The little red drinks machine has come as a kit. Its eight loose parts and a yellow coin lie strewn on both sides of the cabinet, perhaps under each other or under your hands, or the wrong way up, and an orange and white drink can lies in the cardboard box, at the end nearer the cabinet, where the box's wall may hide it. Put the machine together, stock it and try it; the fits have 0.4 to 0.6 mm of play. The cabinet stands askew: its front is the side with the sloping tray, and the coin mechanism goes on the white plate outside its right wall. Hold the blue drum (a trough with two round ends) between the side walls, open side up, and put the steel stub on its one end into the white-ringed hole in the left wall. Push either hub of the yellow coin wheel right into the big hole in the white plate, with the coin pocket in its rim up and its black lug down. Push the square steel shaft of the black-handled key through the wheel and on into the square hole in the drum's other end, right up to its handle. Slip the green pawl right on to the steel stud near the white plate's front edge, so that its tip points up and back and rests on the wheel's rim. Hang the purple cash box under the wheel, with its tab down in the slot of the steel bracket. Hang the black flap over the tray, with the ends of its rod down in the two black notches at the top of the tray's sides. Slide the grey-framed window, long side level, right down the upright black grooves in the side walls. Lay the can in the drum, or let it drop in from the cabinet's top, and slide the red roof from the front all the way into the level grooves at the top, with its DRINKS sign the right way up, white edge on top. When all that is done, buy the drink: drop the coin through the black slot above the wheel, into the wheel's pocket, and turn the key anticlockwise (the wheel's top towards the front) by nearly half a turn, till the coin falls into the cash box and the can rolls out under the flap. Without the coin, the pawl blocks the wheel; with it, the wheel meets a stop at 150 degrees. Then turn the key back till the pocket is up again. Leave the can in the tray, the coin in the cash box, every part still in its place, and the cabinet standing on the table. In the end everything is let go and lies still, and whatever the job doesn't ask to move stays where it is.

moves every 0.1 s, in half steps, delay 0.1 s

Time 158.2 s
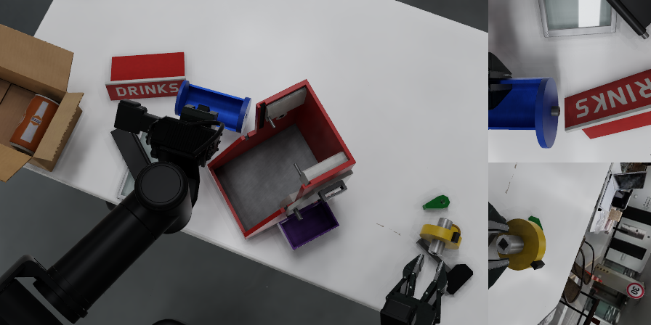C575 R585759273547524585585461464030e590678195 L486759337514587546524452584006e435691244

L498498502
L499498504
L498498502
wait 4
L488474500501508496495
L474448501503516491495
L461426485506526491495
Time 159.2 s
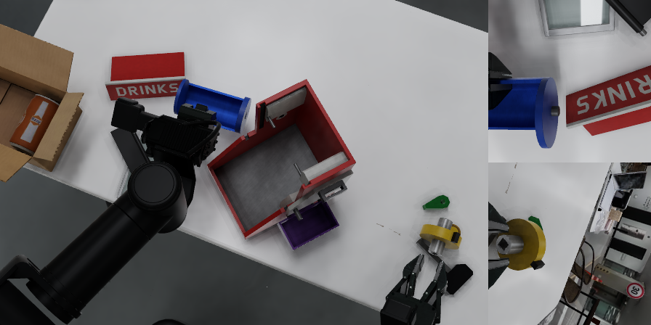C575 R585759273547524585585461464030e590678195 L484753338520586546527450582006e428690242

L461418462506532491495
L482440442503534495495
L499460437502534502495
L509482448500526502495
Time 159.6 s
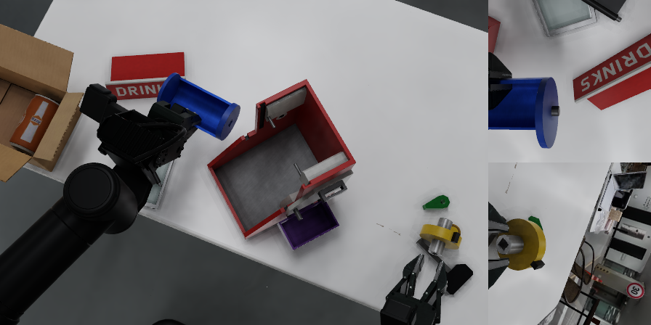C575 R585759273547524585585461464030e590678195 L481740329534584543543446572006e413686239

L515490449500526502495
L528494438501530504495
L525496449498524502495
L527502448499526504495
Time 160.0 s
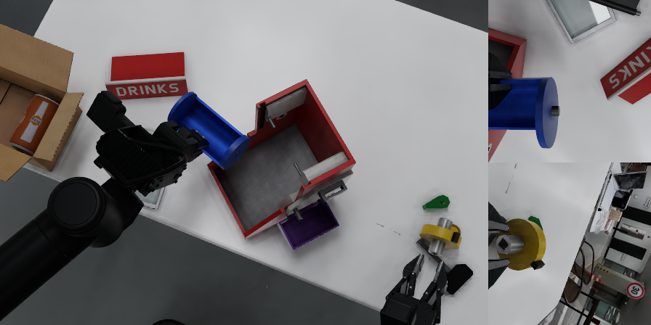C575 R585759273547524585585461464030e590678195 L485738320539584538555446564006e407683237

L532502441499532506495
L527504448499526504495e495498495
L525506457499522504495e499502496
L529506458499524504495
